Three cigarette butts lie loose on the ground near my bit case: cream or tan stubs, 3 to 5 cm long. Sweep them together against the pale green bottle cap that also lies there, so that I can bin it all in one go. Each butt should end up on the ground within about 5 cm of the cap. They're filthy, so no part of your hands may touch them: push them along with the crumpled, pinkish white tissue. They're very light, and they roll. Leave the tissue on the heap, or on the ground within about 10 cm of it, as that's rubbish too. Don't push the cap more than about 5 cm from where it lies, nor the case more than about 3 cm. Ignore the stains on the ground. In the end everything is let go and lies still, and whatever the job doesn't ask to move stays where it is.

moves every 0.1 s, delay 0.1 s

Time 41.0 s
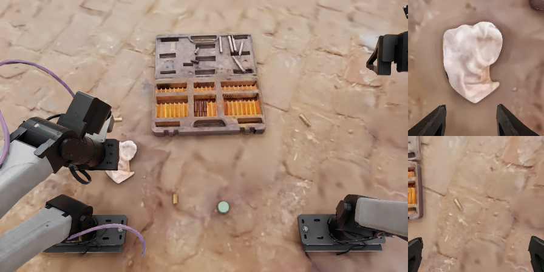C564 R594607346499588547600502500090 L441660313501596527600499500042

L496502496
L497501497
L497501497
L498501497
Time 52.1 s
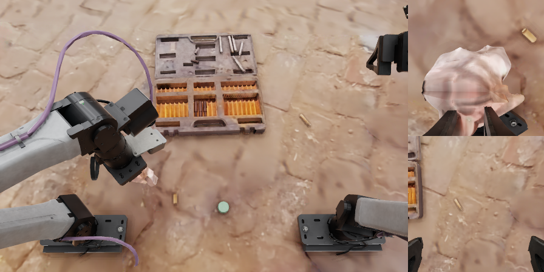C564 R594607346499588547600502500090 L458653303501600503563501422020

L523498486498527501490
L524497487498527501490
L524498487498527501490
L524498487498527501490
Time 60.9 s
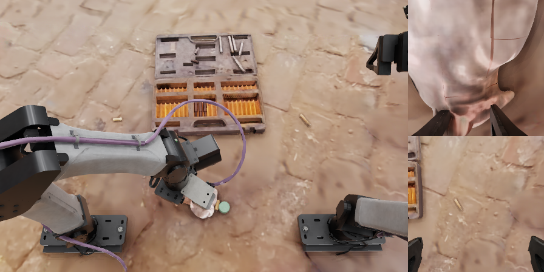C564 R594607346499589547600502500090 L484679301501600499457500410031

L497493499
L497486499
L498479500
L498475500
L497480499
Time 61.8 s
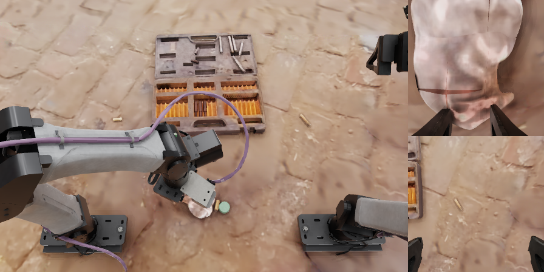C564 R594607346499589547600502500090 L484674300500600499457499410031

L499495500
L499495500
L500496501
L500498501
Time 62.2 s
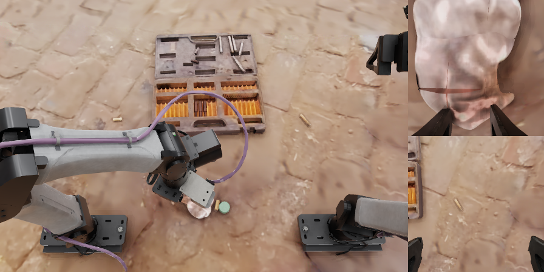C564 R594607346499589547600502500090 L484673300500600499457499410031

hold
hold
hold
hold
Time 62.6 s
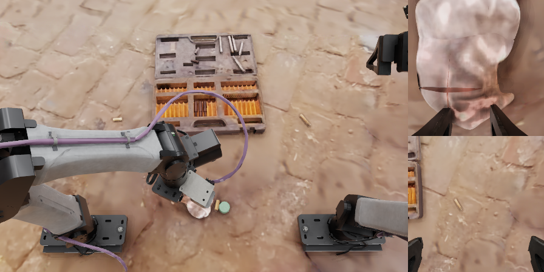C564 R594607346499589547600502500090 L484672300500600499457499410031

hold
hold
hold
hold
hold
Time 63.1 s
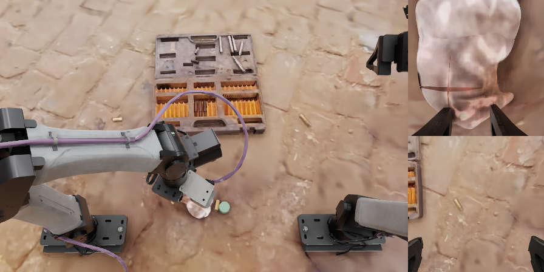C564 R594607346499589547600502500090 L484672300500600499457499410031

hold
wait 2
L499508501500500499494
L498515501500500499494
L496522501500501500490
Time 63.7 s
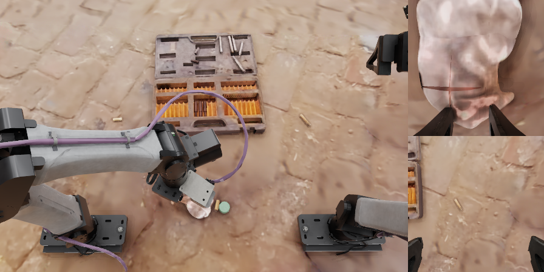C564 R594607346499589547600502500090 L484673301501600500457500410028

L494527501500501501493
L495525501
L496521502
L498514502500500500522
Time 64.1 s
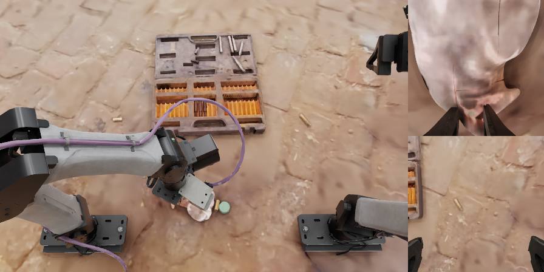C564 R594607346499589547600502500090 L483678300501600500456500410020

L497511502500500500522
L496510500499500501512
L494509500
L494509499
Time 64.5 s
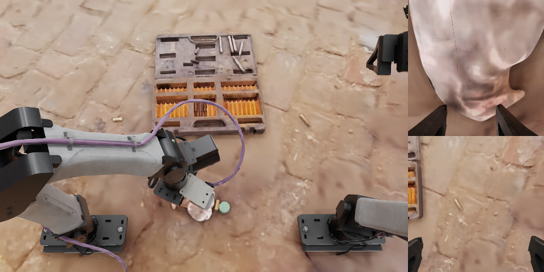C564 R594607346499589547600502500090 L484679301503600501456502410041

L493509499
L494499499
L496487499
L498476499
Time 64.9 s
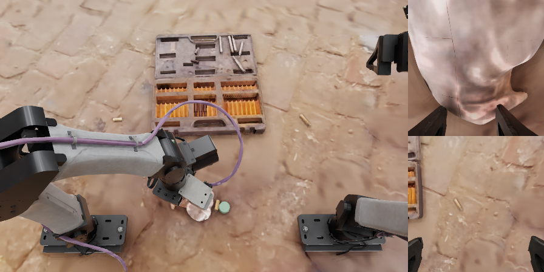C564 R594607346499589547600502500090 L483680301501600500456500410041

L500468499
L502472500
L500481499
L497490498
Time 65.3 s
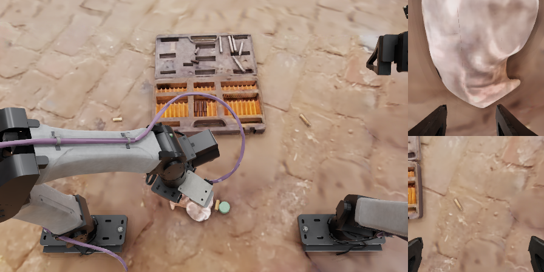C564 R594607346499589547600502500090 L483674301501600500456501410041

L499492499
L502492500
L503493501
L503496500
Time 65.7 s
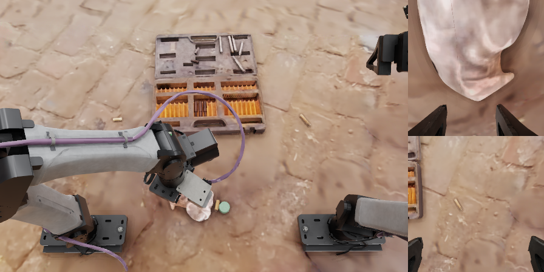C564 R594607346499589547600502500090 L482672301500600499456499410041

L501499500
hold
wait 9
R489505495499497500500 L496487503500498500500
R478511491497493500500 L492473505500495500500
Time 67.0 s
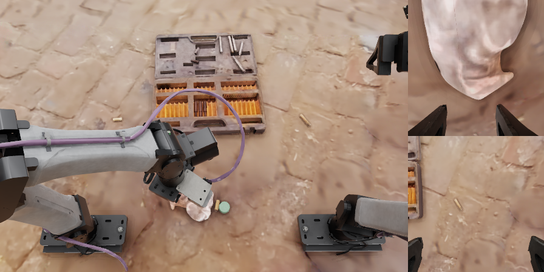C564 R594607346499589546600502500090 L482672301500600499456500410041

R477512489497493500500 L491470505500495500500
R472511487497492500493 L480474507500492501500
R470513485497492499493 L468485508498488503500
R464516483496490499500 L459489511498484504500
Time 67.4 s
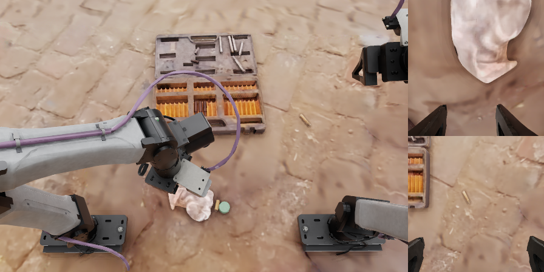C564 R586612343494590542599502510085 L481663305504600501463503407041

R464517482496491499495 L457491510498483504500
R465517483496492499495 L457493508497484504500
R466517484496492499500 L457495508497484505500
R466517485496492498495 L458495508496485505500
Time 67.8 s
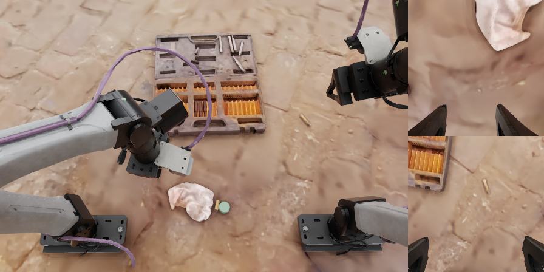C564 R575617337490593536597502523079 L471659310505600503480504402041

R466517485496492498495 L459495507496485504500
R466517485497492498500 L459495507496485504500
R466518485497493498495 L461494508497486503500
R466518486497493498500 L462492508497486502500
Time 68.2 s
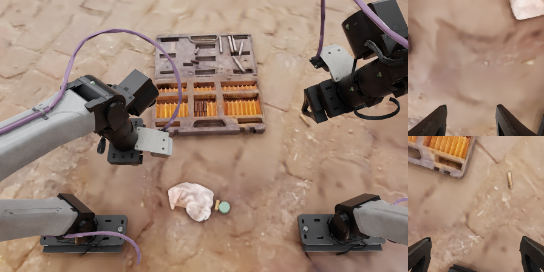C564 R562623332487595529593502537075 L458656316503600502500502400041

R466518486497493498500 L464491510498486502500
R465519487496493497500 L465489512498486501500
R465521487496493497500 L467488513499487501500
R465521487496493497500 L467488512498487501500
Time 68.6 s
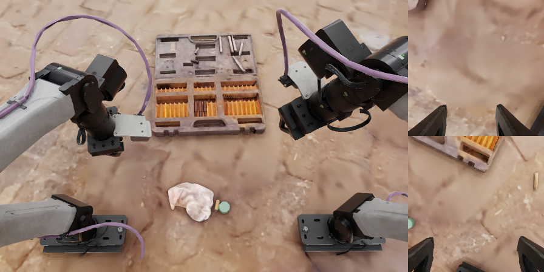C564 R548629325485596522587502550071 L445653321502600502522502402041

R465521487496492497491 L467490511497487501500
R464520487496492496491 L467491511496486501500
R464520487497492496495 L468493511496486501500
R464520486497492496500 L470493511496487501500
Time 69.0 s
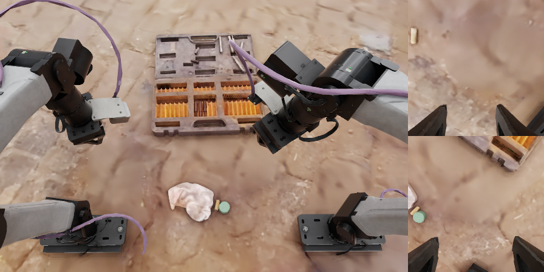C564 R536636320486598515580502560062 L433649327501600504539503408041

R464519487497491497500 L471493510496487500500
R463518487497491497500 L472493510496487500500
R461517488498491497491 L482496505496492500500
R458514487498490498491 L493500500496497500500
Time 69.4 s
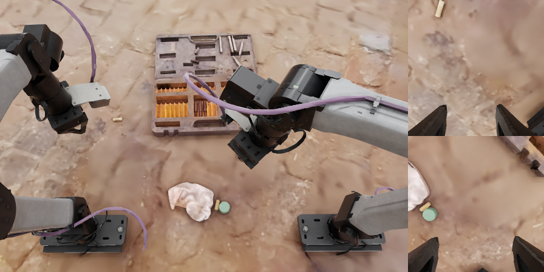C564 R526643315490599510573500568062 L424646331501600504552503415041

R458514486498490498495 L500502496496500500500
R459514486497490498500 L501502495496501500500
R460515485497490497500 L501503496497501500500
R460516484497489497500 L501502497497501500500
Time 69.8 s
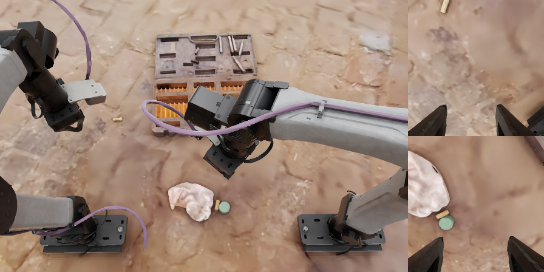C564 R512649310493600506563500578054 L422645332501600503555502417041

R460517483497489497491 L501502497
R462517483497488496491 L501502498
R466515484497489496495
R474511487497490497500
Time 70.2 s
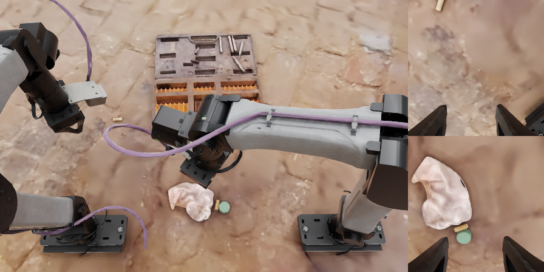C564 R499655305496600503554500584046 L422646331501600501555500416041

R481509488497492496500
R486507489497493496500
R488507489498494496500
R492508489498494496500
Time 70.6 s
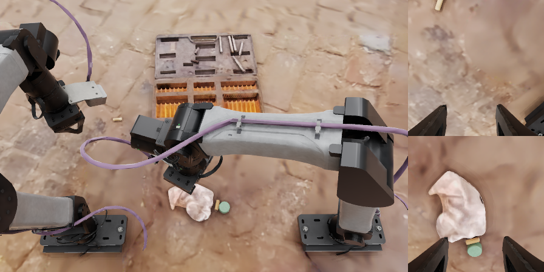C564 R491658303496600502548500588045 L422646331501600500555500416041

R495507491498495495500
R495505492498495496500
R495505493498495496500
R496505492498495496500
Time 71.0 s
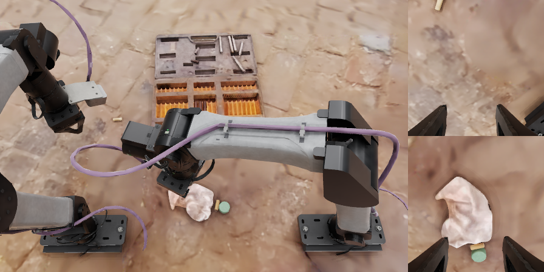C564 R488660301498600501545500589045 L422646331501600500555500416041

R497506491498495496500
R499505492498496496500
R502504493498497496500
R502502495498498496500
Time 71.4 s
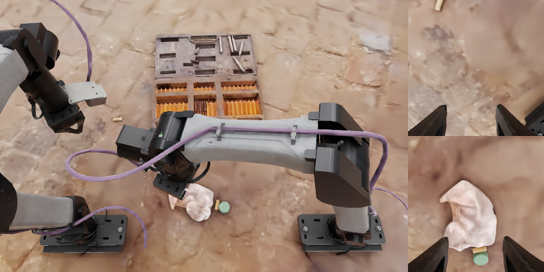C564 R486661300498600501542500591045 L422646331501600500555500416041

R503502495498498496500
R503502495498498497500
R504503495498498497500
R503503495499498497500
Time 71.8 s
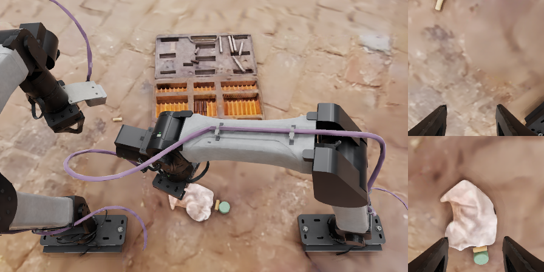C564 R486661300499600500542500591045 L422646331501600500555500416041

R502502497
R501501498
hold
hold
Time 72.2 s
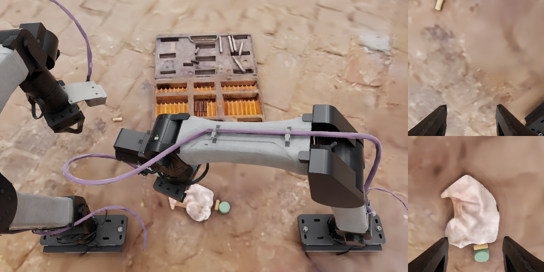C564 R487662299502600499540500592045 L422646331501600500555500416041

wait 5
R495511500
R491524500500498500500
R489534500
R490538499500497500500
R492534499
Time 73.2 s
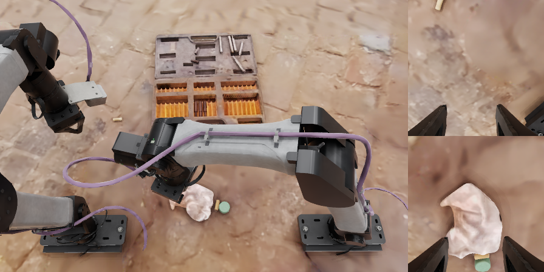C564 R485667299502600499539500592045 L422646331501600500555500416041

R494528499
R495520499
R498519499
R501518498
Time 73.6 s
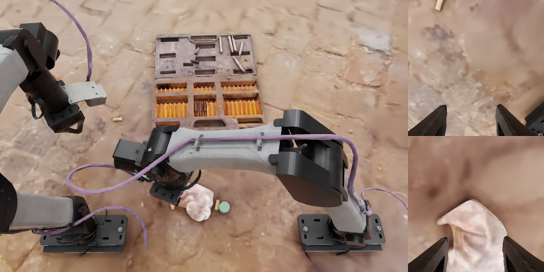C564 R482673299501600499538500592045 L422646331501600500555500416041

R502519498
R503519498
R503519498
R503518498
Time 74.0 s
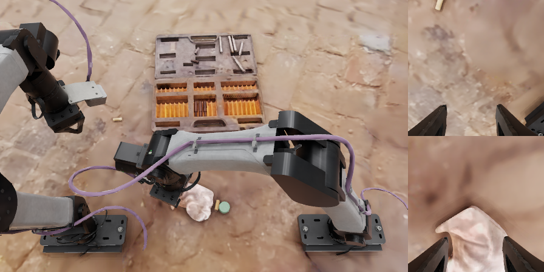C564 R482677299501600500538500592045 L422646331501600500555500416041

R503517498
R503515498499499499495
R504512498499499499495
R504510498499499498492
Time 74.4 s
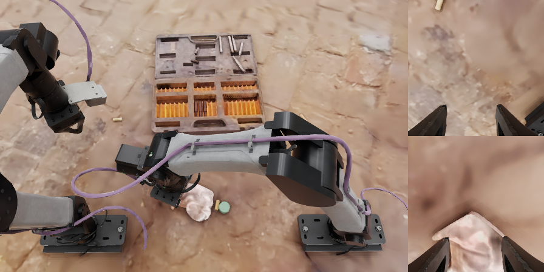C564 R482679299500600500538500593042 L422646331501600500555500416041

R504509498499499498492
R504509498500500498492
R504508498500500499492
R504507499500500499492
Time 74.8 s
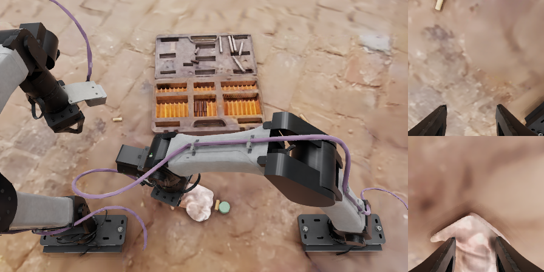C564 R482680299501600499537500593031 L422646331501600500555500416041

R503505499500500499492
R501502499500500499492
R501501500500500500492
R501501500500500500492
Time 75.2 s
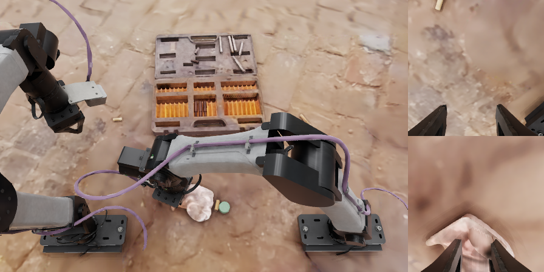C564 R483681299501600499537500593021 L422646331501600500555500416041

R501501500500500500495
R501501500500500500495
R501501500500500500506
hold
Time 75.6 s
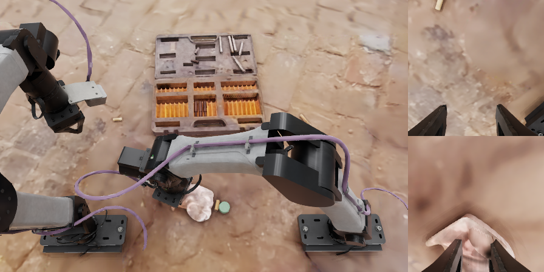C564 R483681299501600499537500593021 L422646331501600500555500416041

hold
hold
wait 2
R499484500500505499490
R498468501500511499490
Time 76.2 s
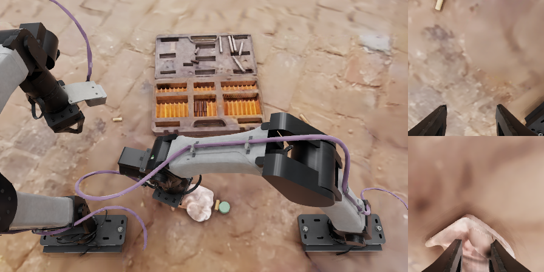C564 R483681299501600499537500593021 L422646331501600500555500416041

R496446502500518499490
R493428503500524501490
R500424506500528501490
R512426508500530500490
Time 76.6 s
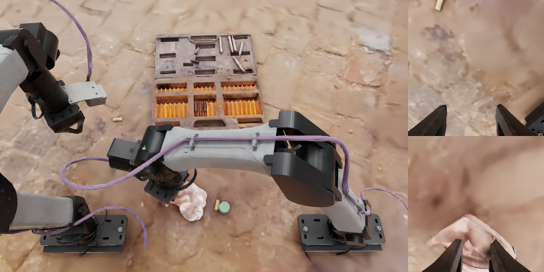C564 R480670299501600499550500587021 L422646331501600500555500416041

R530442513500529499490
R540455518500527500490
R541467522500524501490
R541475523500523501490
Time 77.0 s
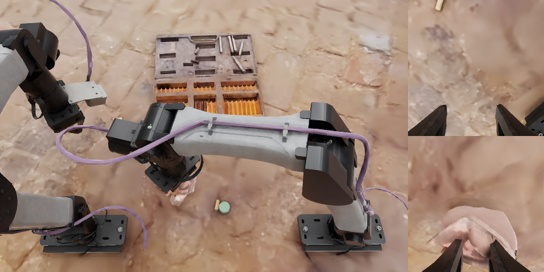C564 R487657302503600499569499572021 L422646331501600500555500416041

R538480523501521502490
R538482523501521503490
R524482518502515505490
R522481519503515506490
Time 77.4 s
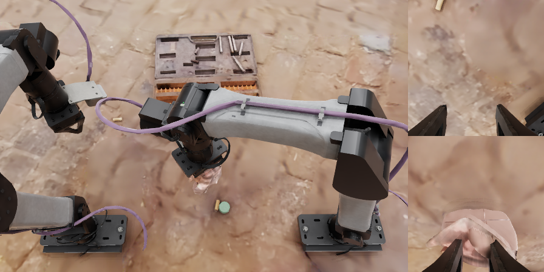C564 R501655309506600497582497557021 L422646331501600501555500416041

R524482520503516506490
R533483523503518505490
R523483520503515505490
R523483521503515505490
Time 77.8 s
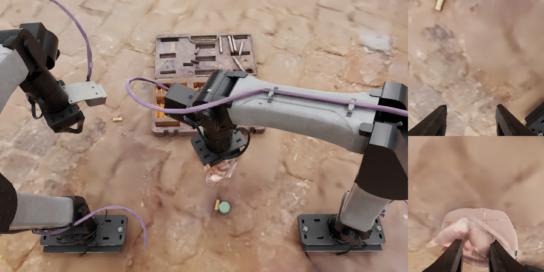C564 R509654313505600496588497547020 L422646331501600501555500416041

R526484521503515504490
R535485522503518503490
R526484519503514504490
R525483519504514504490
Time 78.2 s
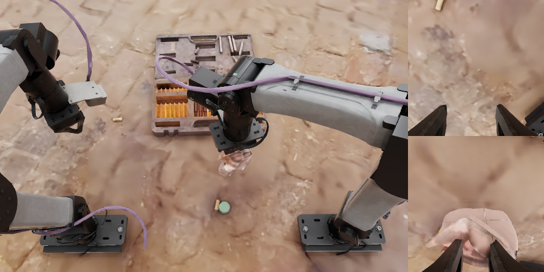C564 R519653318504600495594498533020 L422646331501600501555500416041

R528484520504515503490
R536485522503517503490
R528486519503514503490
R527486518503514502490
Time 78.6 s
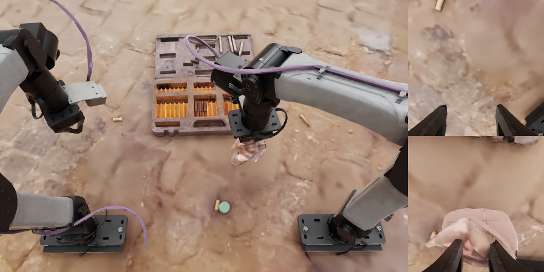C564 R529651325502600496599499517020 L422646331501600501555500416041

R529487519503514502490
R537488521503517502490
R530488517503513502490
R528488517503512502490
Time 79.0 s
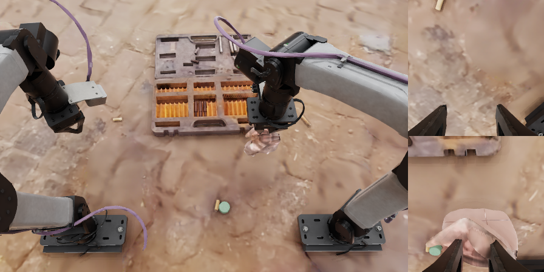C564 R537651330501600496600499504020 L422646331501600501555500416041

R529489519503513501490
R537491524503516501490
R529491518503512501490
R528492518503511501490
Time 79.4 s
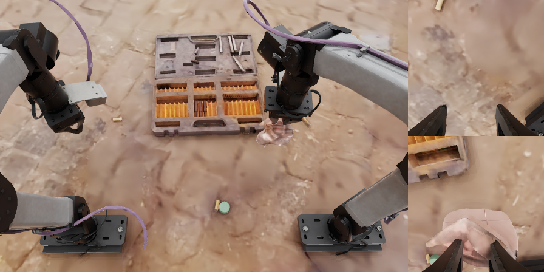C564 R549650337500600496599499486020 L422646331501600501555500416041

R529494521503511500490
R535495527503514500490
R527495523503511500490
R525496526504511500490
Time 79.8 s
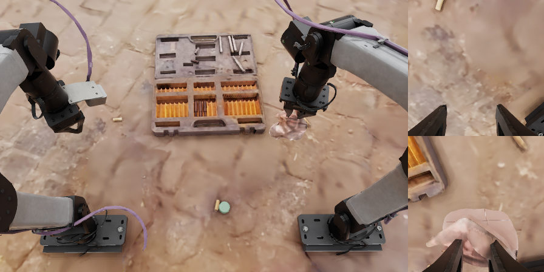C564 R558651342500600495596499473020 L422646331501600501555500416041

R527495530505512500490
R533495536505514500490
R528494530505511500490
R527496529505511500490
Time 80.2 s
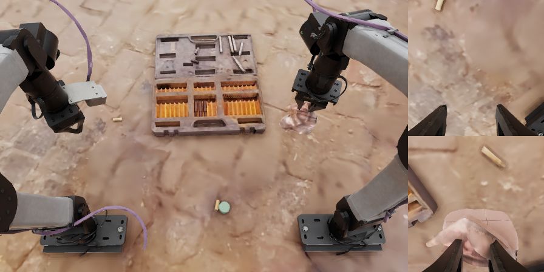C564 R567653348499600495592499460020 L422646331501600501555500416041

R529498529504512500490
R533500534504514499490
R528499529504512499490
R524505526505511499490
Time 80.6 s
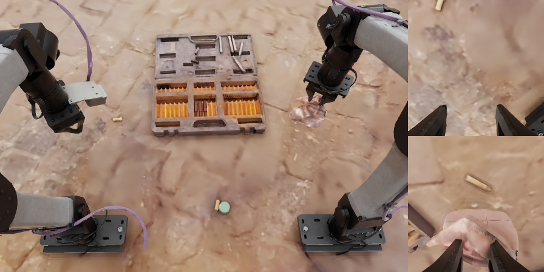C564 R575655354499600495587498450020 L422646331501600501555500416041

R524510526505512499490
R529517530505514499490
R525513526504513499490
R525513528505513499490
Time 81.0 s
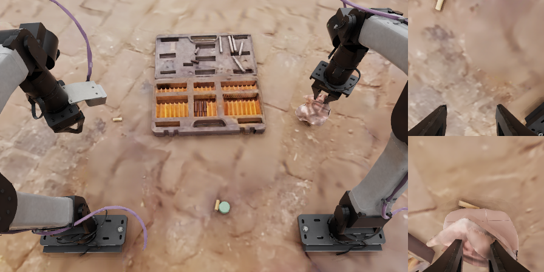C564 R583662360498600494580498441020 L422646331501600501555500416041

R524513530506513499490
R529518534506515498490
R525513528505513498490
R525512528505513498490
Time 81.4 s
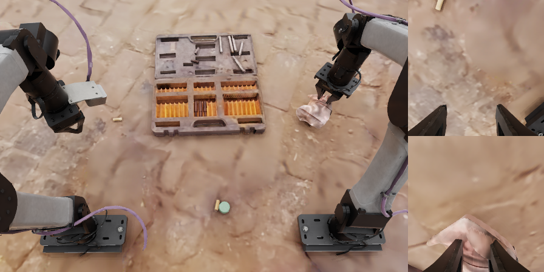C564 R588668365498600494574498433020 L422646331501600501555500416041

R525510528506512498490
R527511529506512498490
R526511526505511498490
R519504520504508498490
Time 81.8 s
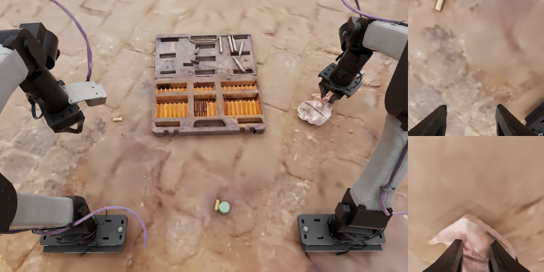C564 R595676370497600495566498425020 L422646331501600501555500416041

R516499520504506498490
R517496519504505498490
R518497518504504498490
R518498515503504498490
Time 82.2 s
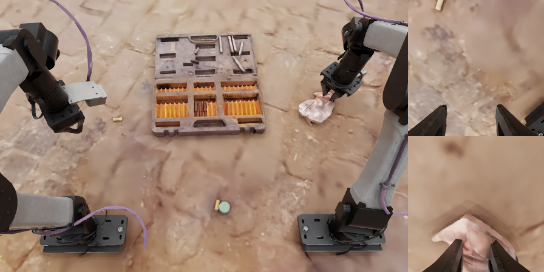C564 R597679374498600496564499423020 L422646331501600501555500416041

R516497513503503499490
R515496514503503498490
R515496514503502498490
R515496514503502499490
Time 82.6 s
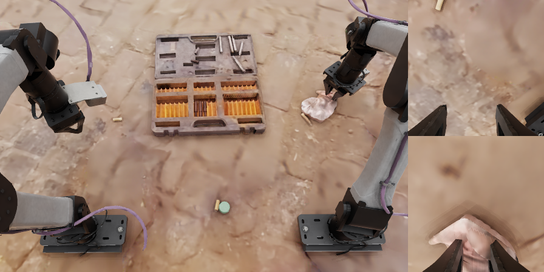C564 R600680376498600497562499421020 L422646331501600501555500416041

R514496512
R512495509
R509494508
R508494507
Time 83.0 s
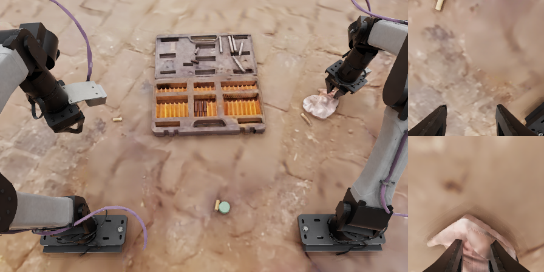C564 R602681378497600498561500421020 L422646331501600501555500416041

R508494507
R508494507
R507495506
R504497502
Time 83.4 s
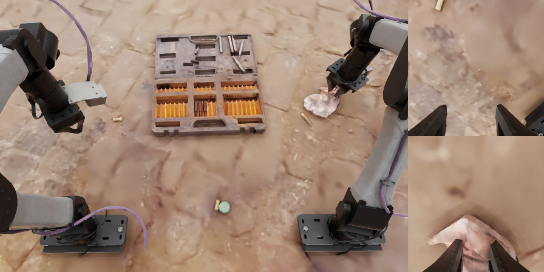C564 R603680379498600499561501421020 L422646331501600501555500416041

hold
hold
hold
hold
